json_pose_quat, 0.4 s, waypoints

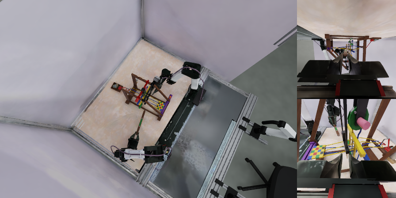R 311 -54 139, 9 100 2, 100 -9 -3, 21. L 230 306 114, 18 -69 -70, 97 25 1, 16. Camera 128 300 1298, 15 -24 -96, -84 -54 1
{"right": {"position": [0.311, -0.054, 0.139], "rotation": [0.491, -0.523, -0.464, -0.520], "gripper": 0.021}, "left": {"position": [0.230, 0.306, 0.114], "rotation": [0.307, 0.568, 0.727, -0.231], "gripper": 0.016}}

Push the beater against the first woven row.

{"right": {"position": [0.316, -0.051, 0.146], "rotation": [0.486, -0.515, -0.468, -0.529]}, "left": {"rotation": [0.307, 0.569, 0.727, -0.232], "gripper": 0.000}}
